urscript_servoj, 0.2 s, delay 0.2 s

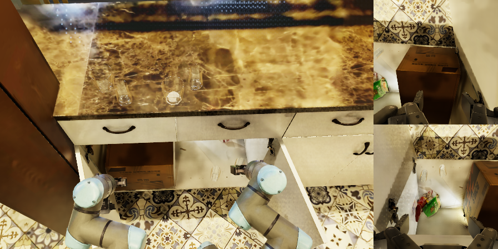R joints 48 -126 109 -97 -71 -37, 383 -246 -155, 50 -1 -86, 1 100 -1, 87. L joints 72 -128 112 -100 -81 -18, 357 270 -176, 45 3 -89, -6 100 1, 58. Camera -41 -1 860, 52 -2 -85, -4 -100 -1
servoj([0.8414, -2.2063, 1.8985, -1.6908, -1.2415, -0.6395]) # right
rq_move(2) # right
servoj([1.2642, -2.2309, 1.9486, -1.7369, -1.4182, -0.3114]) # left
rq_move(85) # left

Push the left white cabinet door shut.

servoj([0.9269, -2.1816, 1.8606, -1.7211, -1.2662, -0.5523]) # right
servoj([1.3056, -2.2312, 1.9183, -1.6414, -1.4134, -0.3888]) # left
rq_move(190) # left
